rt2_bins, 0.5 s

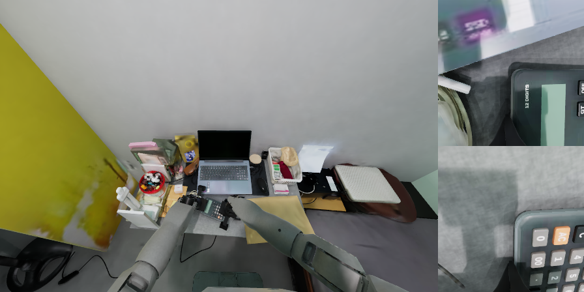R 452 25 12, 5 16 -99, 32 93 17, 0. L 509 171 18, 32 -27 -91, -32 -93 17, 0. Base. Camera 156 58 994, 65 2 -76, 2 -100 0

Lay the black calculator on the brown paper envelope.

0 121 121 135 116 130 128 255 125 130 131 128 128 129 255 128 128 128
